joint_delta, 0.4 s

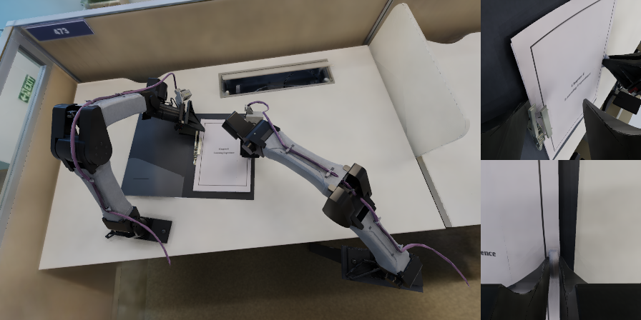R joints 56 149 137 -59 16 49, 323 53 19, 39 11 -91, 10 -99 -8, 9. L joints 0 124 81 -36 53 -9, 385 262 38, 12 -80 -59, 1 -60 80, 55. Camera 51 2 715, 32 11 -94, 14 -99 -7

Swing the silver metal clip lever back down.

R498489486504499499491 L504502520476499506501
